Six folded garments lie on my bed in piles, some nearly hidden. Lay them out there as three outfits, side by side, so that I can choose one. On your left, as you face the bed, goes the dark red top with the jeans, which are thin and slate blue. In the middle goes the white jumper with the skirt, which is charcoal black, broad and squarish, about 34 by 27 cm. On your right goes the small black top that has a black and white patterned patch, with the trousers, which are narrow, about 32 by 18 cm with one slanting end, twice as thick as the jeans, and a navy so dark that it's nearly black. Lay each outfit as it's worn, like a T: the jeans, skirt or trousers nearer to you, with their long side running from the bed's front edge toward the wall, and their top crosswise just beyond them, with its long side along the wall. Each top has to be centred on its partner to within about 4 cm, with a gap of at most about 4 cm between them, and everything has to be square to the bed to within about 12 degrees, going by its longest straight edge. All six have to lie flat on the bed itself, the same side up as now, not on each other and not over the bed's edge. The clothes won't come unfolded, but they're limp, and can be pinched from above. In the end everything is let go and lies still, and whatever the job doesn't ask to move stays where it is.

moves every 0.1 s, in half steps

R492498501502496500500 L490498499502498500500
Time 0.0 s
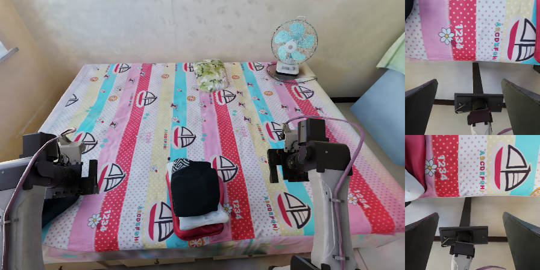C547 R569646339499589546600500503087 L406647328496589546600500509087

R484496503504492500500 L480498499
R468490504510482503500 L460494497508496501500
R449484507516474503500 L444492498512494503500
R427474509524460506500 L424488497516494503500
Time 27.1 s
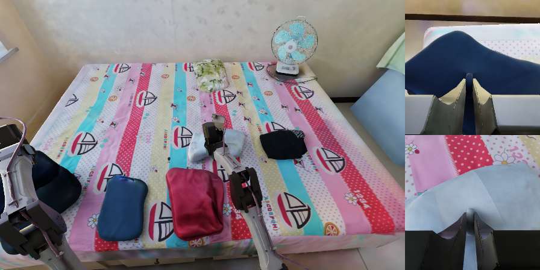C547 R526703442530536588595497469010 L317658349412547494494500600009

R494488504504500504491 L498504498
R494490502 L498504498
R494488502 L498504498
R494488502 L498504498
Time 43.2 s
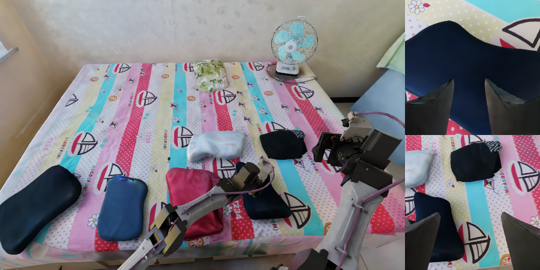C547 R609635361510543590599502489083 L566703365571551548557499418042

L425352475506494494514
L402374470504490498508
L370418466500486502510
L350448466498482504506
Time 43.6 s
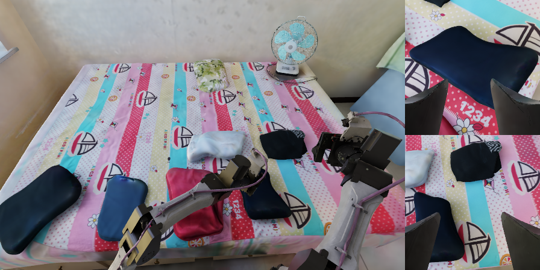C547 R609635361510543590599502489083 L551679357571548551559499419059

R492506501496504502500 L332464463498480506509
R482508501494506502500 L330462461498478506506
R464518498490514501500 L330456457498480504509
R444526498486520505500 L331454455500480502506
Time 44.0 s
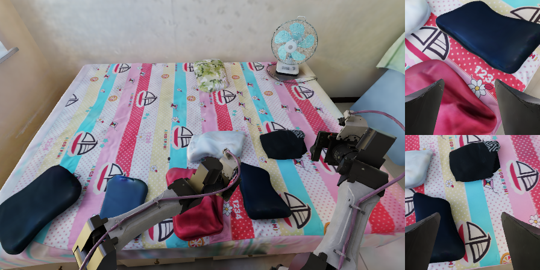C547 R608634361512543589599500487083 L528672351566550556566499425069

R426546495477532509500 L329462453498480504509
R420560493471542510500 L331470451496480506506
R408576492465556514500 L341476454496482506508
R404580490463566514500 L349480456496482506505
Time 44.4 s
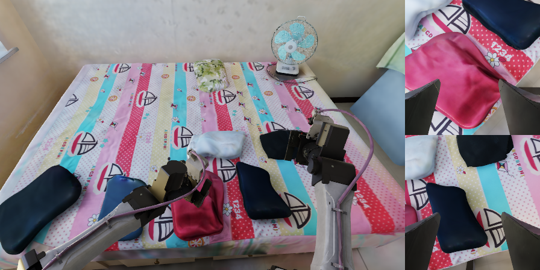C547 R585641361519557580597501476083 L497661342558552563574499433081

R409576488467572514500 L372488460496486504506
R420566495471576512500 L390496463496490504500
R435546506481572509500 L418506471496494506500
R441530512491566507500 L435514476496498506500
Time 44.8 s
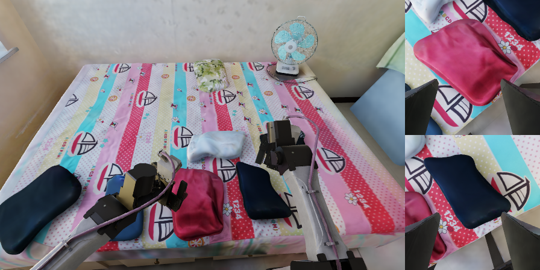C547 R568653358534574557587497452083 L479655337552551568580498440085

R455518513498554506500 L463522484496502506500
R461514514502544504500 L479528489495502508500
R479506513504532502500 L490532493495504508500
R491502511504520500500 L492532493495504508500
